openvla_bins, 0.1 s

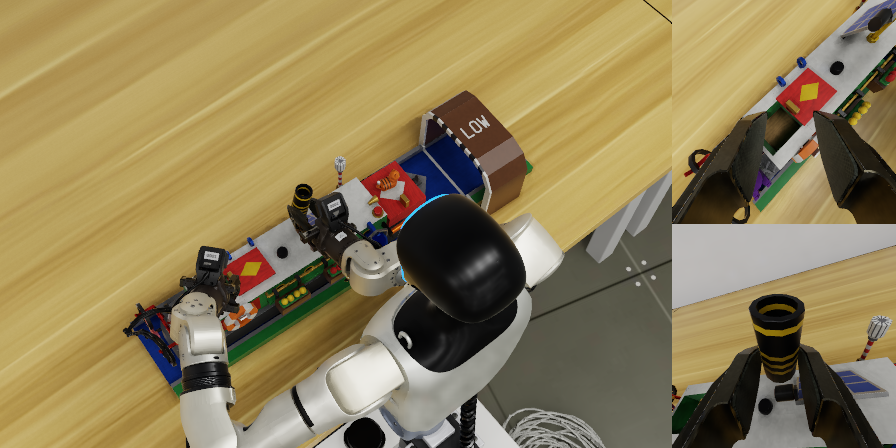R -54 -26 1549, -60 -55 59, 80 -39 45, 26. L -170 80 1520, 12 -29 95, 98 15 -8, 35. Camera 1554, 0 -47 -88

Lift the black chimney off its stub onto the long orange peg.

137 125 130 120 125 131 51 128 128 128 128 128 128 115
